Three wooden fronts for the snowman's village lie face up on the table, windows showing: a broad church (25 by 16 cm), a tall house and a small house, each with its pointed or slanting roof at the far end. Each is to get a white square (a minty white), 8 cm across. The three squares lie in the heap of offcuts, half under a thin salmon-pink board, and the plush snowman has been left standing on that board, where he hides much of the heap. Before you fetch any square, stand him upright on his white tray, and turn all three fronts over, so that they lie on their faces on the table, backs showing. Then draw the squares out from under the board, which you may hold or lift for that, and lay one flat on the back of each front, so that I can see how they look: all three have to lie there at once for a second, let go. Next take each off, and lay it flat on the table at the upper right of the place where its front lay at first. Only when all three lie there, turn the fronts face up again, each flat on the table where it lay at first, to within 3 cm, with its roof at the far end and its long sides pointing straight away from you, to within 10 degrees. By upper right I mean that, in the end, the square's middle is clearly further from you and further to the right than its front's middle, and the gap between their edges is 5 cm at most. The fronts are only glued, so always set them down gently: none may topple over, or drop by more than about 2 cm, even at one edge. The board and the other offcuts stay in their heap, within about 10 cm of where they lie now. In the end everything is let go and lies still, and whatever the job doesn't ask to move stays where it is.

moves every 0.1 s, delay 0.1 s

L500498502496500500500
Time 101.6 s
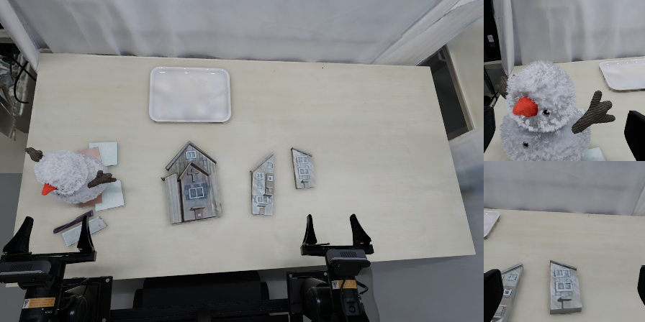C573 R581669261502525597600491500100 L427667259494521598599513503100

L499495503492499500500
L497489509484498498500
L495483514478496497500
L494471518482495496500
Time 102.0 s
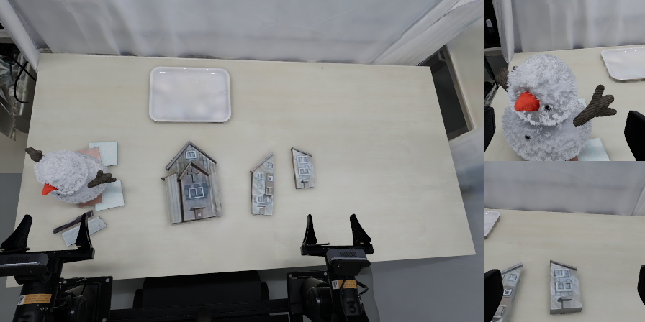C573 R581669261502525597600491500100 L426665261493536593599512503100

L493461519488495496500
L493445518499495497500
L493433517507495498500
L492426516512496500500
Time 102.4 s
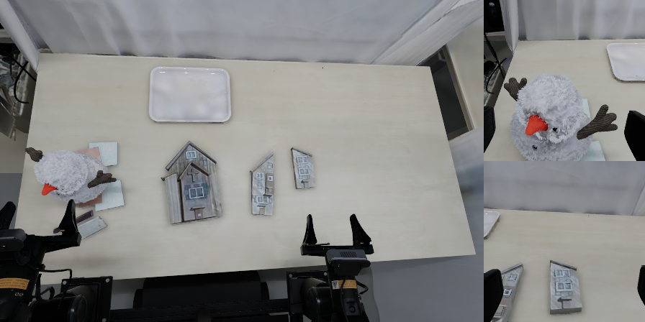C573 R581669261502525597600491500100 L424651266490543590599509507100

L492423515514496501500
L494424515514497501500
L494426515514497501500
L496454515506498499500
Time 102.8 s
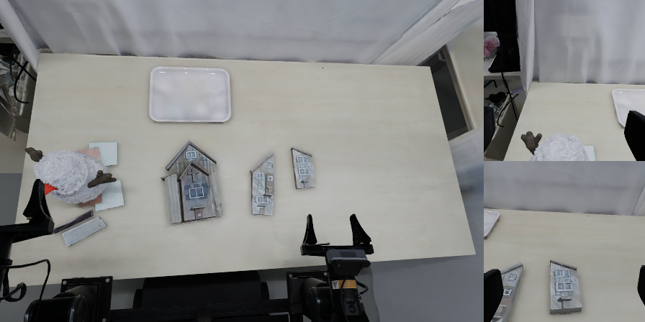C573 R581669261502525597600491500100 L420626271485528595599508513100

L498482514499499498500
L501524512489500496500
L501553510481500494500
L501572506476500493500
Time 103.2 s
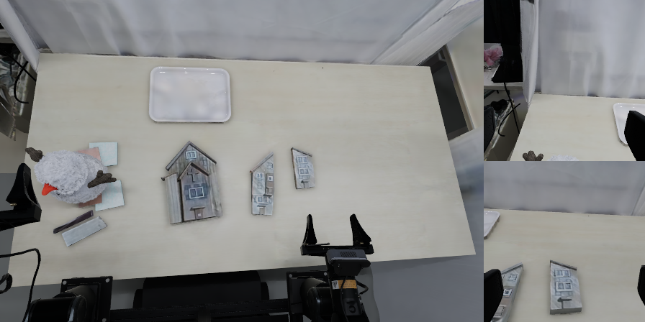C573 R581669261502525597600491500100 L420622275484530594599507514100

L500580503473499493500
L500579499473499493500
L500577495473498492500
L500561494478498493500
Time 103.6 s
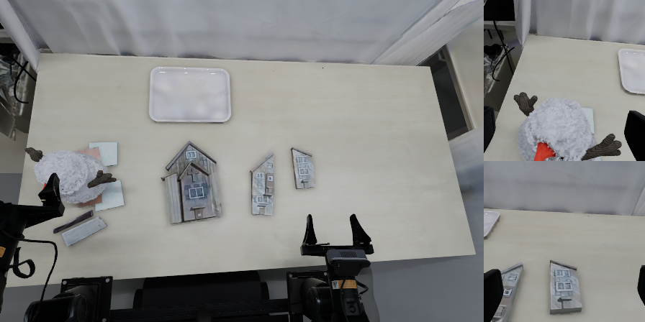C573 R581669261502525597600491500100 L419648275486557581599503515100

L501546495483499495500
L501525497491499497500
L501511499496500498500
L501504500
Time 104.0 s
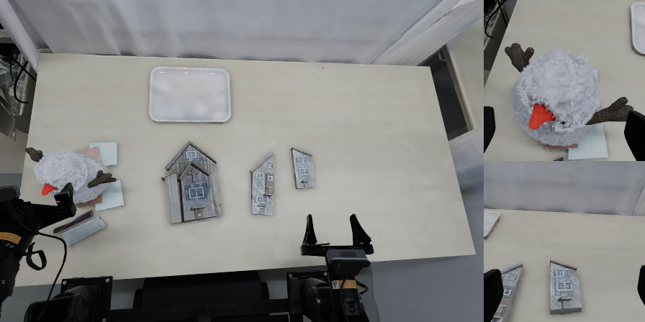C573 R581669261502525597600491500100 L419662273488571569599500516100

L501502501
L501502501
L501502501
hold
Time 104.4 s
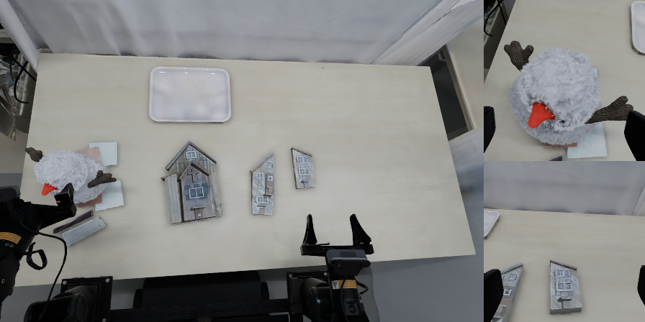C573 R581669261502525597600491500100 L419662273489572569599500516100

hold
hold
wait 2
L499505505
L498510509
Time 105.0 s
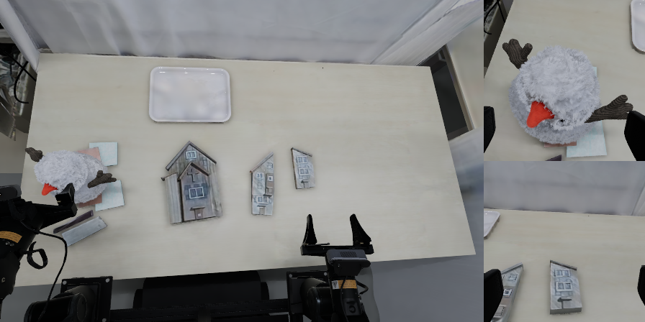C573 R581669261502525597600491500100 L420663273489572568599499516100

L496520519
L495527526
L494529529
L494527530
